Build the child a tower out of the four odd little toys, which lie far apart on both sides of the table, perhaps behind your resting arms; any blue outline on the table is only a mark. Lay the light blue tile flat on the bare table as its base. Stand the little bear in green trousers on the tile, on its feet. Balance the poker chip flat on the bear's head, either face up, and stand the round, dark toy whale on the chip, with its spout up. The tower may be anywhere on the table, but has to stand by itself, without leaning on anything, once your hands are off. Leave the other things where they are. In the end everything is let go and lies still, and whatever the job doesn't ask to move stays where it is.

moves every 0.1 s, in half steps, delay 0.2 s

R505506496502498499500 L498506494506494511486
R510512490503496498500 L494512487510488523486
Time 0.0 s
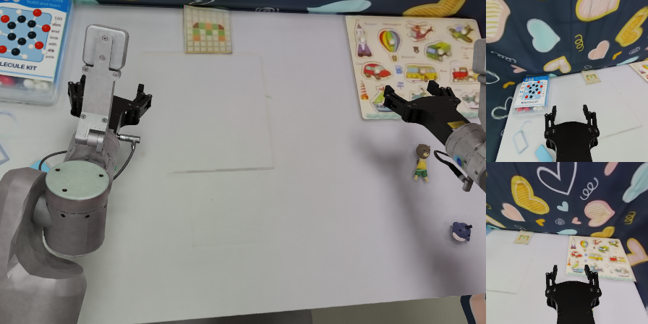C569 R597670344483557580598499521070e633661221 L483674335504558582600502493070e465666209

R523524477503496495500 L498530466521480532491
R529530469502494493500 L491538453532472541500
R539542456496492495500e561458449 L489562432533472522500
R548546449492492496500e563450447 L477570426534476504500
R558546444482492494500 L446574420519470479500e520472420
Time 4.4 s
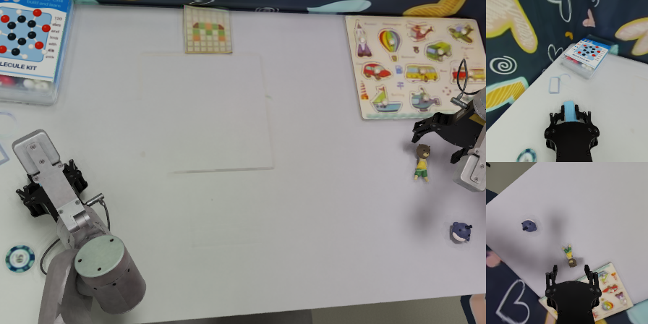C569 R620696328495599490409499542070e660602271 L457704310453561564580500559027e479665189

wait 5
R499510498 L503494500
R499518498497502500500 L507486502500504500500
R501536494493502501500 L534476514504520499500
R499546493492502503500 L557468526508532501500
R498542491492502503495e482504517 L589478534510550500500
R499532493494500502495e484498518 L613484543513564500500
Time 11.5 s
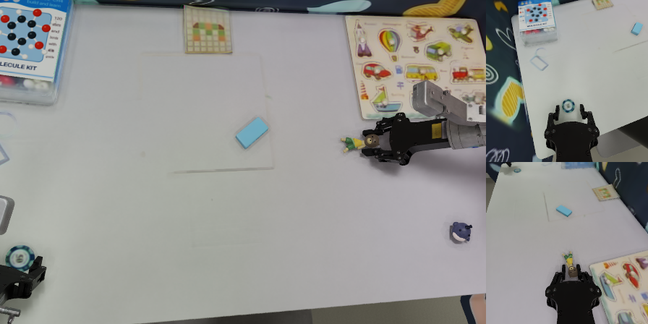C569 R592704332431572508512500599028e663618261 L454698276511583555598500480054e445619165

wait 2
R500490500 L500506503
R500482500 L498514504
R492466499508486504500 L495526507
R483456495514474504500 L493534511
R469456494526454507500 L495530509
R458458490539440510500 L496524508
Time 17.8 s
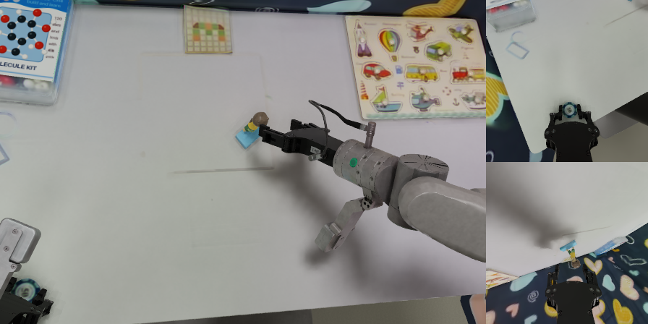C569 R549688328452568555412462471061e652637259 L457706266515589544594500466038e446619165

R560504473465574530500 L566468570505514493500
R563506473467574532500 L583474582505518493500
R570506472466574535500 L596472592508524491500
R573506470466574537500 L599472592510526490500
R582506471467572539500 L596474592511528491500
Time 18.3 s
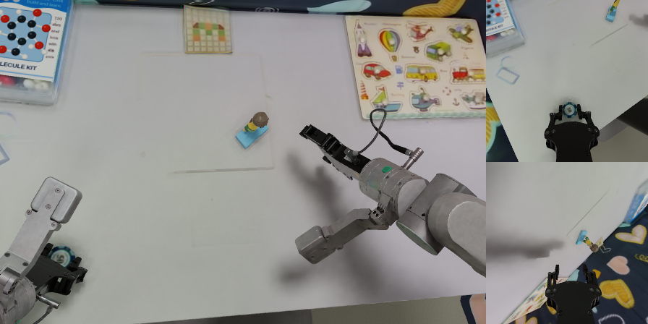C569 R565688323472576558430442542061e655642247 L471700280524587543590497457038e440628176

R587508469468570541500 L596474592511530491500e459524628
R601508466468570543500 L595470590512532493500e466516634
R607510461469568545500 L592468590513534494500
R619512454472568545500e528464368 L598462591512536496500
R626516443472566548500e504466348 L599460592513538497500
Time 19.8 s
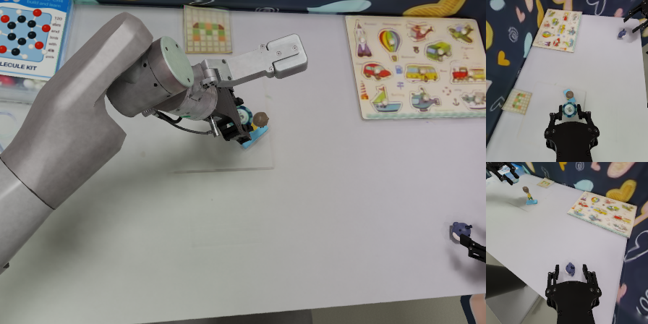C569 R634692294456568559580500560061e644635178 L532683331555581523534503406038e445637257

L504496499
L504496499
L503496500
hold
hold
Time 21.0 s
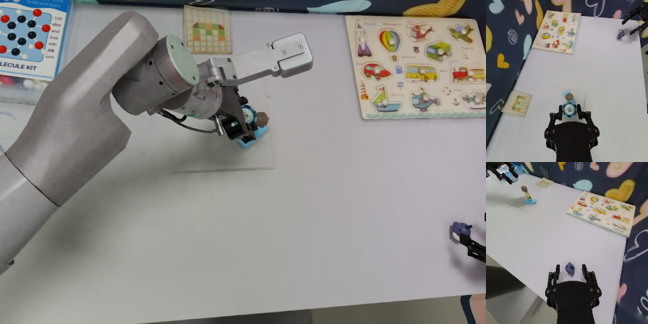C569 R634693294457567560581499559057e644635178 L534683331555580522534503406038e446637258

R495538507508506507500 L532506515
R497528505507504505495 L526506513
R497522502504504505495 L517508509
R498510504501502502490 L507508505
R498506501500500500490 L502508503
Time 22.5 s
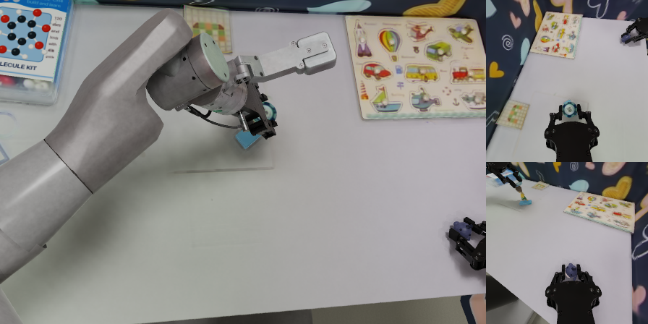C569 R633702296457561566583499555029e639640179 L542686335555580522534503406038e452638263

R500500500500500500495
R500492500500500500505 L499500498500500500521
R498482501 L499498498500500500521
R477468510500496500500 L502498499500500500515
R459460520502490499500
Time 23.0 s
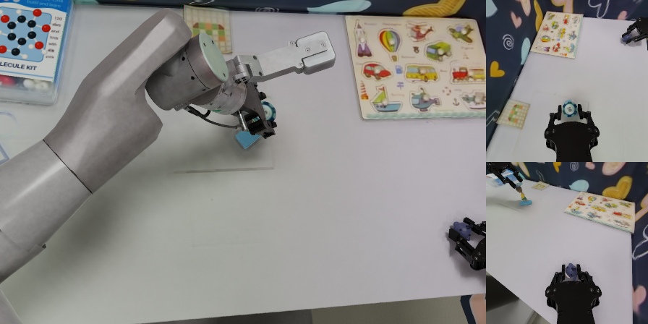C569 R632701296457561566583499555029e639640179 L541686335555581523534503406049e452638263

R423462538504482499500 L499496498
R396468552504478499500 L499494498
R379468560506474498500 L493488498
R376466566508472497500 L488482497
R373464565508474497500 L472480497499500498500
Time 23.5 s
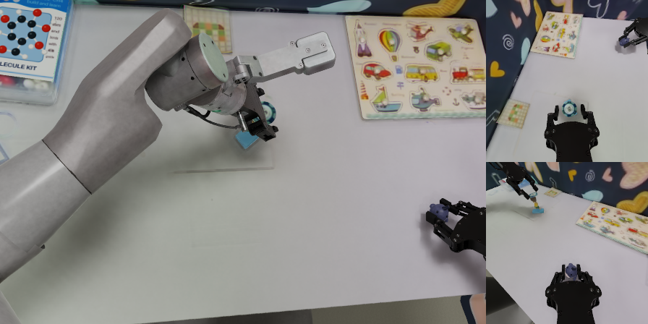C569 R615695303450562560576499565029e642642185 L541686335555581522534503406058e451638263

R375462564508474497500 L458480495
R373460563506474495500 L439484495500500497500
R376458566507476492500 L430486492501500494500
R376456566507478492500 L414492489499498496500e444472455
R375454564507478492500e481522640 L410496487499498496500e444470450
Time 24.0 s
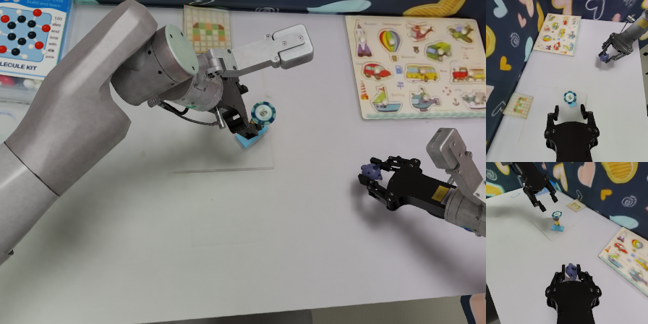C569 R583689316440563549560495580029e645652208 L532681333557579521533502406058e445634259

R380454558505478493500e473512639 L418498491
R390454557507480492500 L433500490500498497500
R418464545505486493500 L455498492
R441470532503490498500 L467500493
R474484518 L485498497
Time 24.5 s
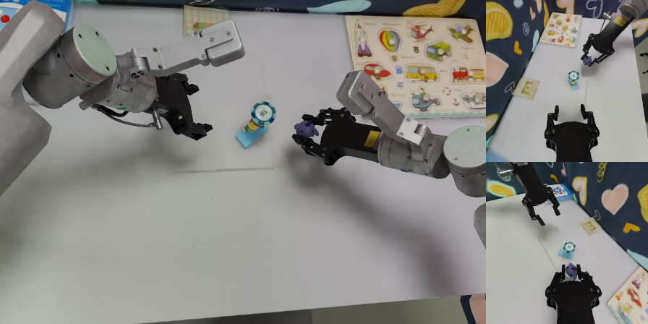C569 R554681328437567539544489589029e640657238 L513680330560577522534500406058e434629249

R492492509 L494500499
hold
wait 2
R495502504
R489502506
R479504509
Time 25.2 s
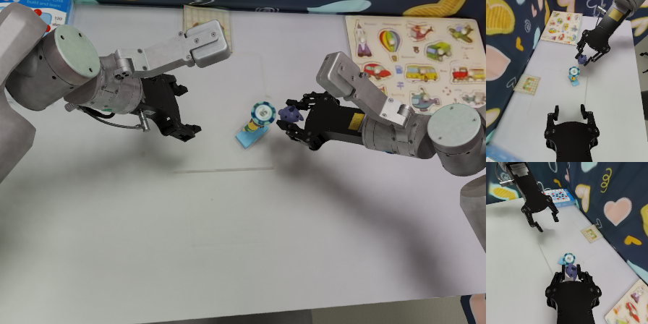C569 R548679332436567538541488591029e636656246 L510680330560577522534500406058e432628247

R472504512
R467504513
R468504515
R476506512
R485506507
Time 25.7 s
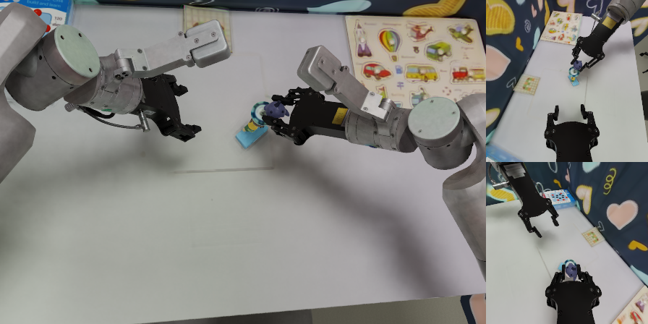C569 R542680334436567537541488591029e632657249 L510680330560577522534500406058e432628247

R494506505
R498506504
R501504502
R500504500
hold
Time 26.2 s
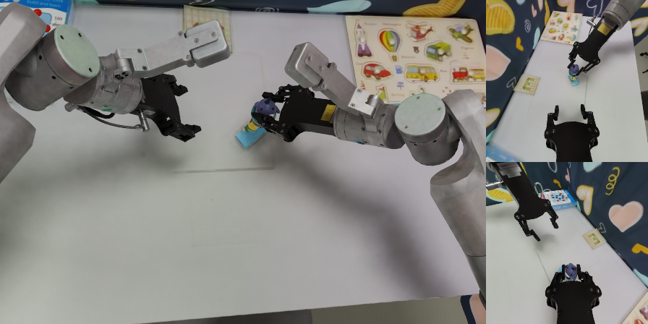C569 R540682335436567537541488591029e629658250 L510680330560577522534500406058e432628247

hold
hold
hold
R500502500500500500531
R500502500500500500531
R500500500500500500522
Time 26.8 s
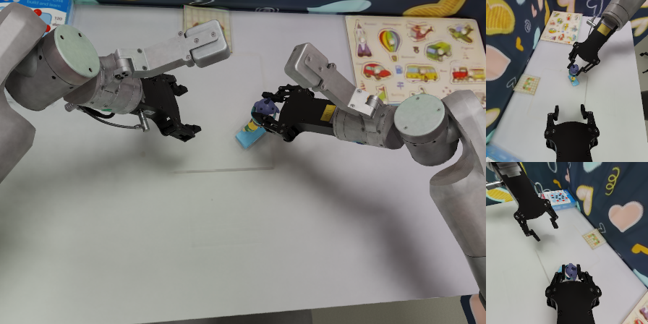C569 R540682335436567538541488591033e629658250 L510680330560577522534500406058e432628247

R500498500502500499505
R503494498
R506488495
R517478492
R524470488
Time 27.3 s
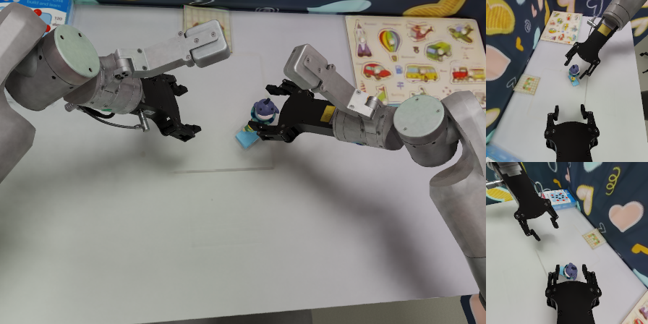C569 R540682335436567538541487591059e630658250 L510680330560577522534500406058e432628247

R536464484
R543464481
R552470479
R555476476
R548486480
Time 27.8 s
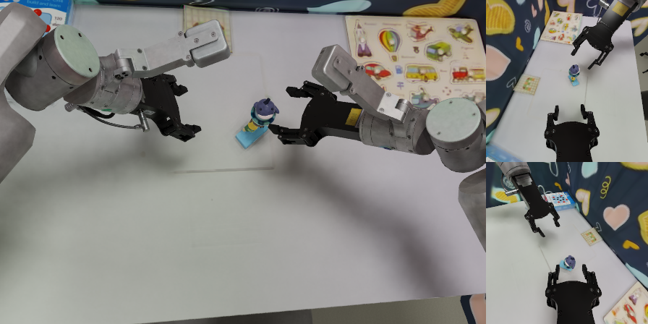C569 R547674331436567538540488591059e636656248 L510680330560577522534500406058e432628247

R534492485
R517496492
R506498498
hold
hold
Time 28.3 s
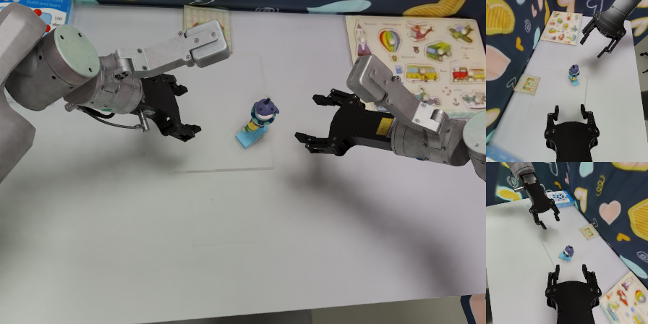C569 R555672327436567538541487590059e642654243 L510680330560577522534500406058e432628247

hold
hold
hold
hold
hold
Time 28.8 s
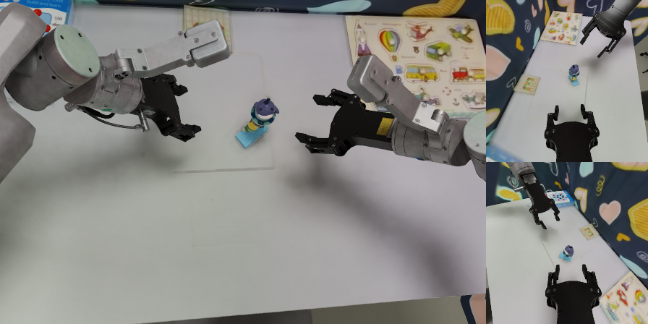C569 R555671327436567538541487590059e642654243 L510680330560577522534500406058e432628247

hold
hold
hold
hold
hold
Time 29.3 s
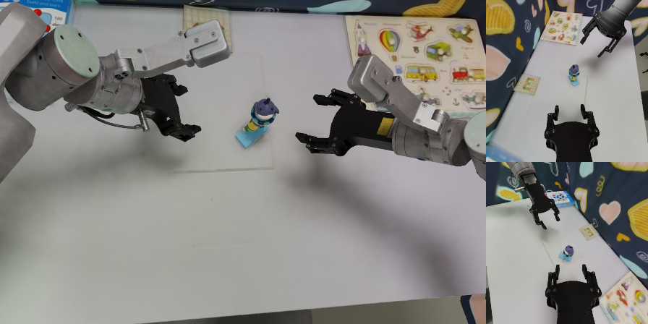C569 R555671327436567538541487590059e642654243 L510680330560577522534500406058e432628247

hold
hold
hold
hold
hold
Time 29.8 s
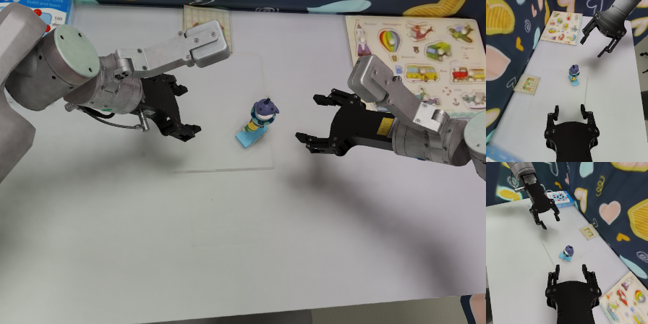C569 R555671327436567538541487590059e642654243 L510680330560577522534500406058e432628247

done
